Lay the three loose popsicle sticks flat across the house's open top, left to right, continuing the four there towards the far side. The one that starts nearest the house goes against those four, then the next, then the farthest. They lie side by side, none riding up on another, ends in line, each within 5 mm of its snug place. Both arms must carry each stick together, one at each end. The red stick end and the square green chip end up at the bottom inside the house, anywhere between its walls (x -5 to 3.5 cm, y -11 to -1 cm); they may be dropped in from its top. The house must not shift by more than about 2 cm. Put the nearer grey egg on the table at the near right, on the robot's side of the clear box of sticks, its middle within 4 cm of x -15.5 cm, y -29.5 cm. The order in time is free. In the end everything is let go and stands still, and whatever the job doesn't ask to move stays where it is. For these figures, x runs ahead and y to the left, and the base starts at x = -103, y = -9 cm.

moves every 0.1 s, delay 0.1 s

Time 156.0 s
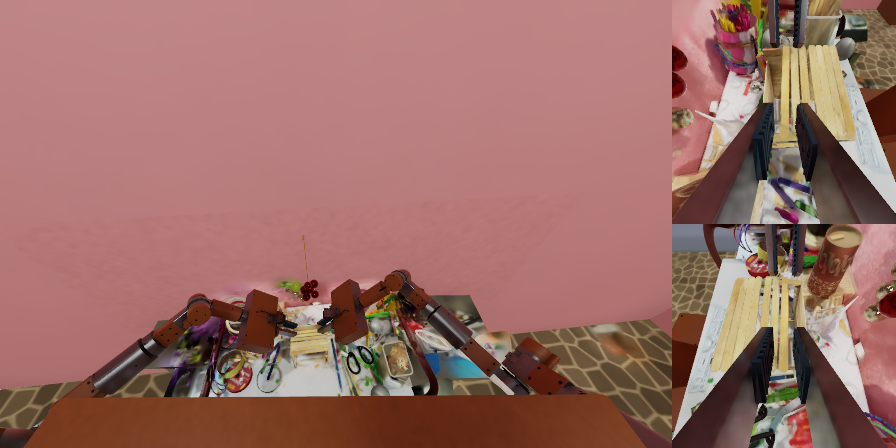C542 R490689332433574494491500600014e598648287 L470690331573568507510500401016e370649263 E500541

R498501505500500500495 L502501506501500500494
R498501505500500500495 L502500505500500500495
R497501507500500500495 L503501506500500500495
R497500505500500500495 L503500506500500500495
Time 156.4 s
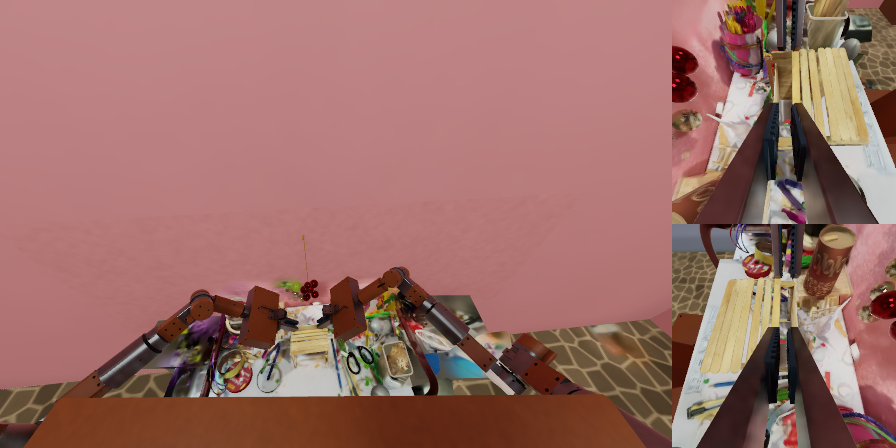C542 R489689334433574494491500600003e597647288 L471689334573568508511500401007e371649265 E500541

R498503503 L501503504500500500495
R499505503 L501505504
R499505503 L501505503
R500505501 L500505501
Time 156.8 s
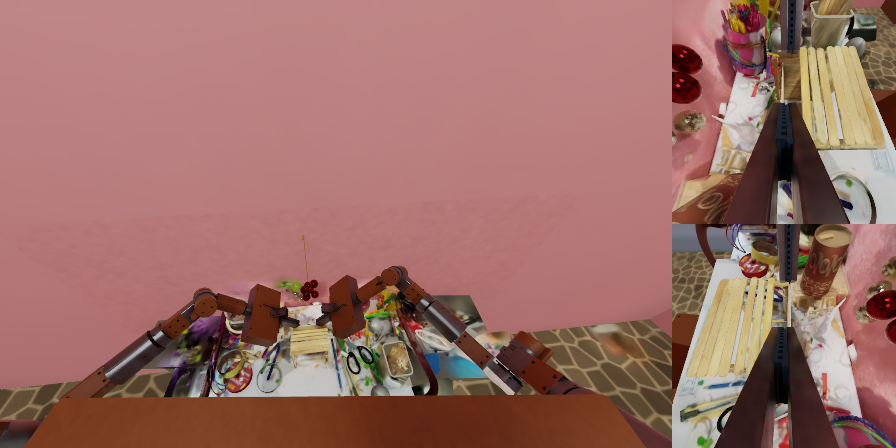C542 R488690336433574494491500600000e596646289 L471691336573568508511500401000e372649266 E500541

R500505500500500500506 L500505500500500500506
R500505500 L500505500
R500505500 L500505500
R500504499 L500504499
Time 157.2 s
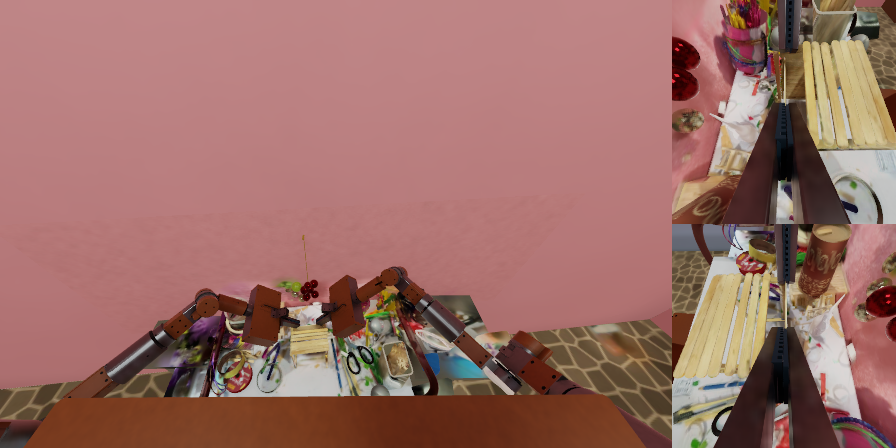C542 R488691337433574494491499600000e595646289 L471693336573568508511500401000e373649266 E500541

R500502498 L501502498
R500501497 L501501497
R500500497 L500500497
R500501497 L500501497
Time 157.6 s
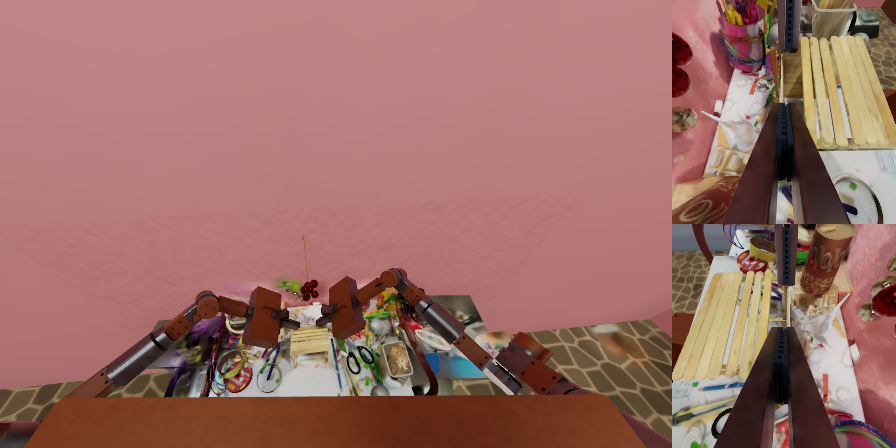C542 R488692336433574494491500600000e595647288 L472693335573568508511500401000e373649265 E500541

R500501497 L500501497
R501501498 L500501498
R500500497 L500500497
R500500496 L500500496
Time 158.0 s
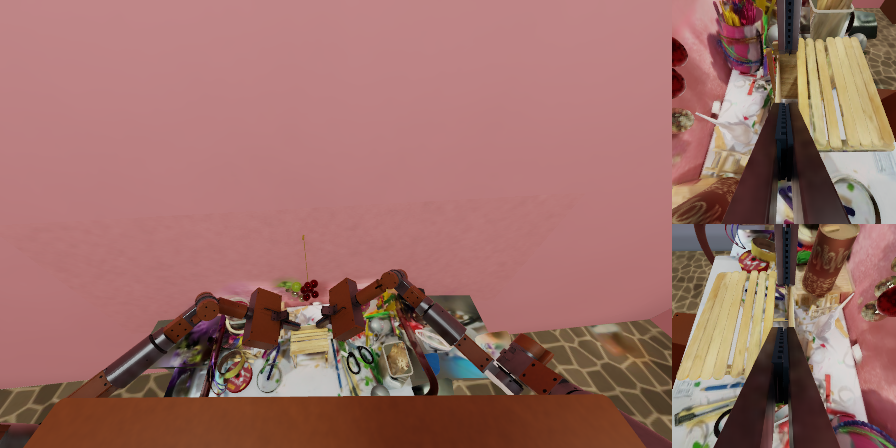C542 R488692335433574494491500600000e596647288 L472693334573568508511500401000e373650264 E500541

R500501497 L500501498
R501501498 L500501497
R500501497 L501501496
R500501497 L501501497
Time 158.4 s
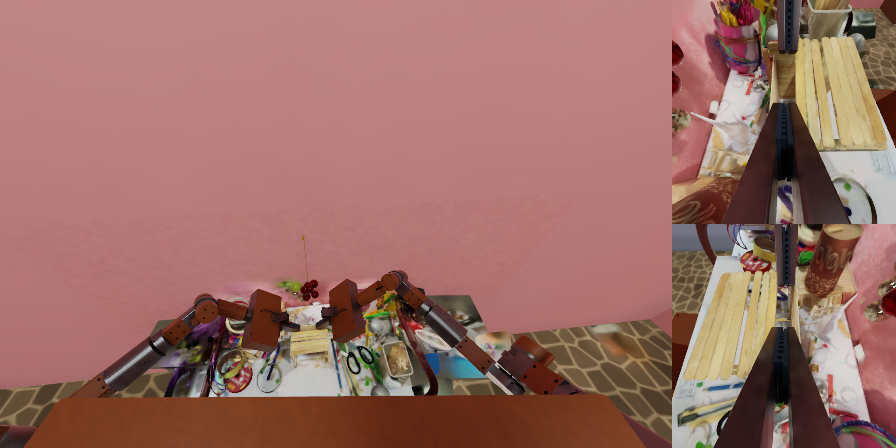C542 R488692334433574494491499600000e596648287 L472693333573568508511500401000e373650263 E500541

hold
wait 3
L500500499
R500500499 L500500498
R500500502 L500500502
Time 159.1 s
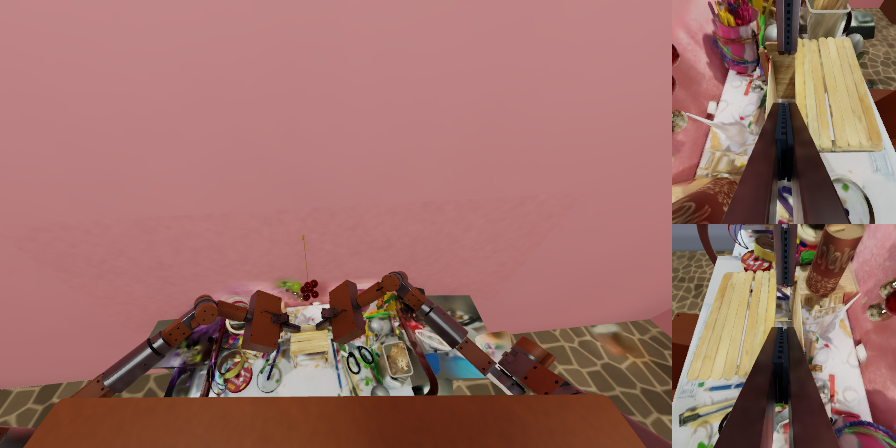C542 R488692333433574494491500600000e596648287 L472693332573568508511500401000e373650263 E500541

R500499506 L499500505
R499496504 L500496504
R499494501 L500493502
R500493501 L500492501
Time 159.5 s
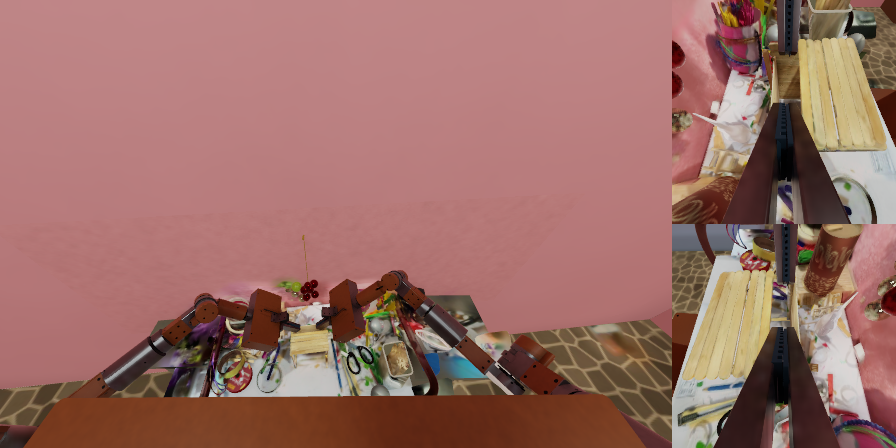C542 R488692334433574494491500600000e596648287 L472693333573568508511500401000e372650264 E500541

R500493501 L499493501
R504492498501500500540 L496492497500500500540
R507491494501500500540 L494492493500500500540
R507493495500500500540 L494494494500500500540
